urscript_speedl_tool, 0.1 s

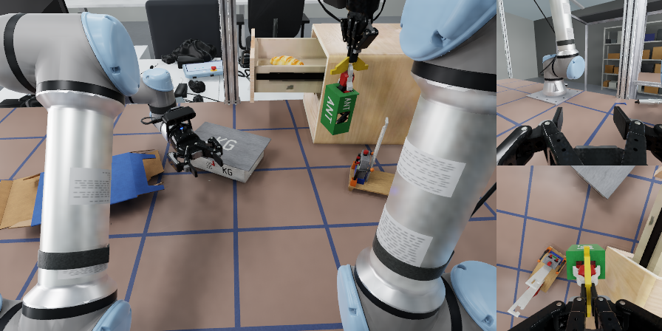R 273 286 771, 3 100 1, -29 0 96, 8. L -103 481 551, 56 0 -83, -83 0 -56, 69. Camera 644, 0 65 76, 100 1 0

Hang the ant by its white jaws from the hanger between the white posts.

speedl(in_tool([-0.198, -0.050, 0.045, 0.04, 0.01, 0.78]), a=5) # right
rq_move(255) # right
speedl(in_tool([0.000, 0.000, 0.000, 0.00, 0.00, 0.00]), a=5) # left
rq_move(54) # left
